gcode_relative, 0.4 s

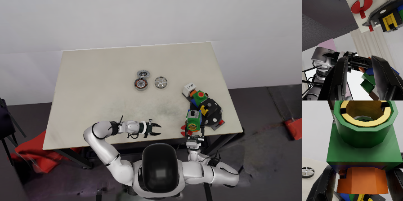R 235 -205 205, 86 -5 51, -24 -92 31, 63. L 224 -26 165, 5 -84 -54, 93 -15 33, 30. Camera -100 35 1049, 49 -3 -87, -5 -100 0

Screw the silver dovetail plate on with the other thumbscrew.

T1 G91 G1 X26.5 Y-16.7 Z3.3 A10.7 B7.7 C-8.9 S48.8
T2 G91 G1 X0.0 Y0.0 Z0.0 A0.0 B0.0 C0.0 S30.1
